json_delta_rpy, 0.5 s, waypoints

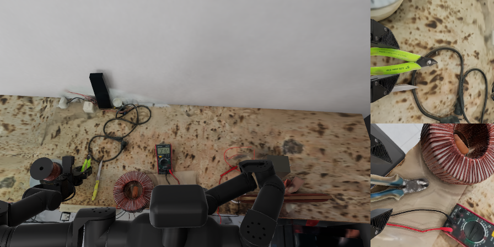R 182 40 59, 31 32 -90, 70 -71 -1, 73. L 326 513 49, 61 0 -79, 0 -100 0, 43. Camera -20 -27 1282, 46 2 -89, 6 -100 1

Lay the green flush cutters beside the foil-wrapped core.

{"right": {"position": {"x": -6.7, "y": -2.6, "z": -9.6}, "rotation": {"roll": -0.5, "pitch": -0.3, "yaw": 0.9}}, "left": {"position": {"x": -2.1, "y": 7.6, "z": -9.0}, "rotation": {"roll": 0.0, "pitch": 0.1, "yaw": 1.0}, "grip": 0.00}}
